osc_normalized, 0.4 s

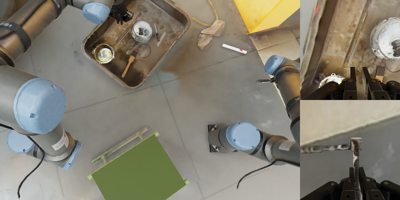R 282 -690 95, 1 -1 -100, -100 -6 -1, 9. L 515 79 199, 7 -6 -100, -32 -95 3, 12. Camera -57 27 1063, 23 -9 -97, -2 -100 9

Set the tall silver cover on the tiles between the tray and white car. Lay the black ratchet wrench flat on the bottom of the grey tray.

[0.002, -0.001, 0.001, 0.000, 0.000, 0.000, 0.99, -0.023, -0.306, -0.046, -0.085, 0.040, 0.848, -0.54]
